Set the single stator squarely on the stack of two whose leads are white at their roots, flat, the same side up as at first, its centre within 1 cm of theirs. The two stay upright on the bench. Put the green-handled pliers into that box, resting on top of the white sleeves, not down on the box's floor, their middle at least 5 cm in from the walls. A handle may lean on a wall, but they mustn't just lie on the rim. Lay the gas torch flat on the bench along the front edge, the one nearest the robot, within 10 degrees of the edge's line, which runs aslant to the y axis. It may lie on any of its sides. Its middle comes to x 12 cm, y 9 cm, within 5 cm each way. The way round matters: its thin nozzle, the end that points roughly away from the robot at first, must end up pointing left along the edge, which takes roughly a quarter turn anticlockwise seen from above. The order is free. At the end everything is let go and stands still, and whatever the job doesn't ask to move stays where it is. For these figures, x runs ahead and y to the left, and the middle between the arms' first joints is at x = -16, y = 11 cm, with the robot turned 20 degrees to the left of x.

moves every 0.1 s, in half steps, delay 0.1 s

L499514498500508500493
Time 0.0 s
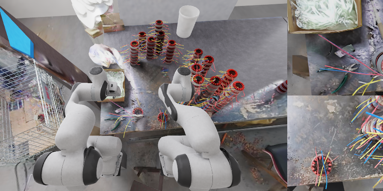C561 R553729372500600500600500501079e553644256 L439730372499600499600501500080e439644257

L499526496500516500494
L497552495500528500500
L497566495500536498500
L496584493500544498500
L494592490502550499500
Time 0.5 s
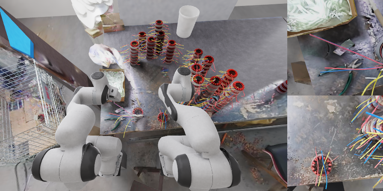C561 R553729372500600500600500501078e553644256 L438741370499600498597501477070e437642262

L494598490502554499500
L494598492502554499500
L494596492500554498500
L494596492500554498500
L494586492502546499500
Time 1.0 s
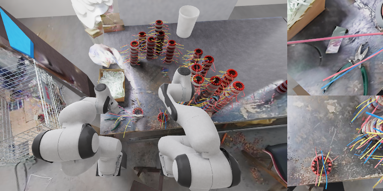C561 R553729372500600500600500501078e553644256 L437766367499600499574500433070e434638278

L493576494502540499500
L497554495502530500500
L497540497500520500500
L498522500500512500500
L498514500500508498500
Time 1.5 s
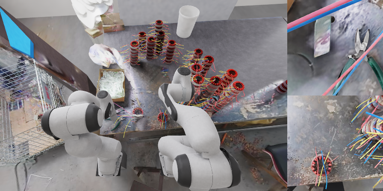C561 R553729372500600500600500501078e553644256 L436781365499600500552500414070e435638298

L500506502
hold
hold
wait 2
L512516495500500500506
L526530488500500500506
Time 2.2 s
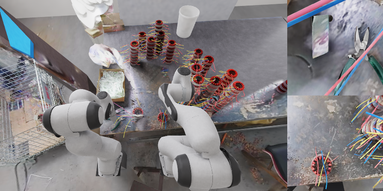C561 R553729372500600500600500501078e553644256 L436782365500600500549500413070e436639302

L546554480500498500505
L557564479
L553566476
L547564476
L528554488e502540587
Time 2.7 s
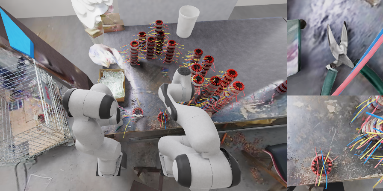C561 R553729372500600500600500501078e553644256 L447796359500600500550500413073e445644319

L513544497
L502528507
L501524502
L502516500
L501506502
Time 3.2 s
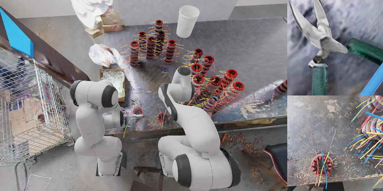C561 R553729372500600500600500501078e553644256 L449805358500600500550500413073e445651335

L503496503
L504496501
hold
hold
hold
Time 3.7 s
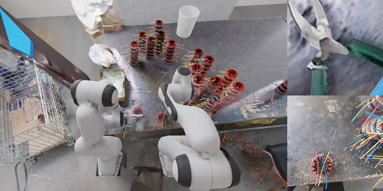C561 R553729372500600500600500501078e553644256 L449805358500600500550500413073e444652336

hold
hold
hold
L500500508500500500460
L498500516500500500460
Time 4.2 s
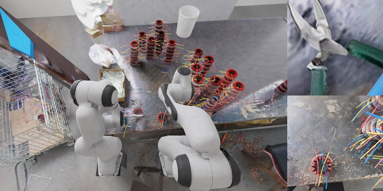C561 R553729372500600500600500501078e553644256 L450805358500600500550500413066e444652336

L499502522500500500471
L499502522500500502492
L499502512500500502482
L501502504500500502471
L498502500500500500484
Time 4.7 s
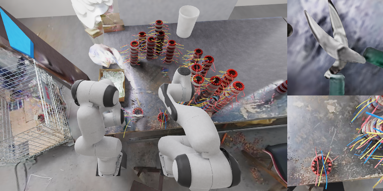C561 R553729372500600500600500501078e553644256 L450805362500600500550500414015e446652335

L498502500500500500488
L498502500500500500488
L498502500500500500488
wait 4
L496480501
L491458502
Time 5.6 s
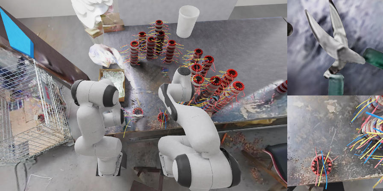C561 R553729372500600500600500501078e553644256 L449805362500600500551500414013e445651334

L460434511
L437426516
L408424521
L404420524
L397412533e416470381
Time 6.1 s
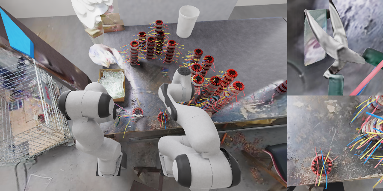C561 R553729372500600500600500501078e553644256 L436790366500600501550501414013e441642315

L386404538e425480383
L411420571
L454446596
L494480626
L505490633
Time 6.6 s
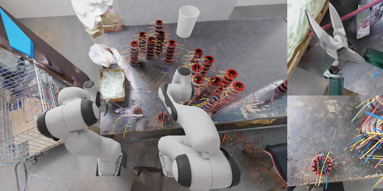C561 R553729372500600500600500501078e553644256 L416773380500600501551501414013e430638300

L516498631
L521498633
L519496632
L519496632
L517502624
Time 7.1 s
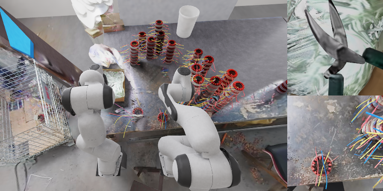C561 R553729372500600500600500501078e553644256 L419772417499600501551501414013e443647328

L516508619
L512532585
L509552556
L503558521
L503544513
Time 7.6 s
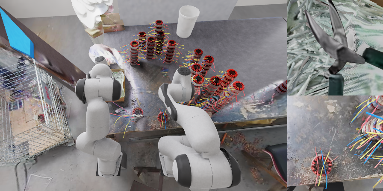C561 R553729372500600500600500501078e553644256 L422781438499600500551500414013e447660345

L505526505
L503522503
L501510502
L501500504
L504502501
